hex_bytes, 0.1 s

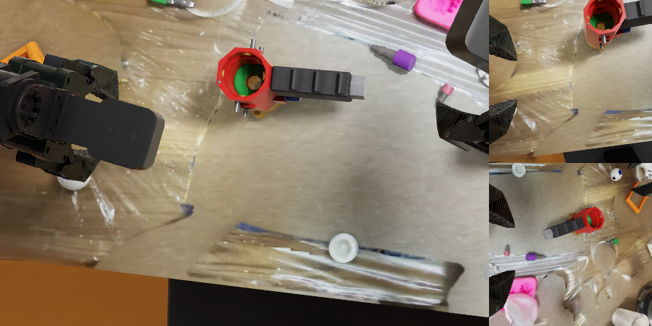R 4 726 137, -52 82 25, 43 0 90, 55. L -350 776 110, -3 100 2, -29 1 -96, 52. Camera 901, -25 96 9, 97 25 0

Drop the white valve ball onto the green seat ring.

8008008008008008006B57A684884D809816797728
